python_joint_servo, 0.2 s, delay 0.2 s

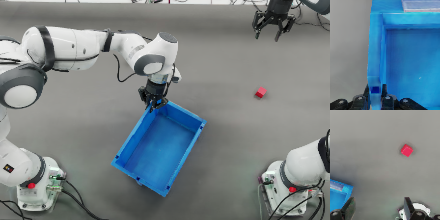R joints 6 6 4 -99 7 85 16, 477 -398 350, -37 7 -93, -9 -99 -4, 70. L joints -31 28 -27 -105 1 107 -30, 263 61 143, -36 22 -91, -48 -88 -3, 15. Camera -188 -18 1174, 40 1 -92, 2 -100 0
right.servo_j([0.110, 0.113, 0.068, -1.736, 0.122, 1.478, 0.282])
right.gripper.move(0.070)
left.servo_j([-0.541, 0.483, -0.470, -1.833, 0.018, 1.872, -0.522])
left.gripper.move(0.015)

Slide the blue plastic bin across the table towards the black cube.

right.servo_j([0.141, 0.182, 0.097, -1.756, 0.227, 1.429, 0.395])
left.servo_j([-0.462, 0.312, -0.454, -2.064, -0.104, 1.967, -0.571])
left.gripper.move(0.000)
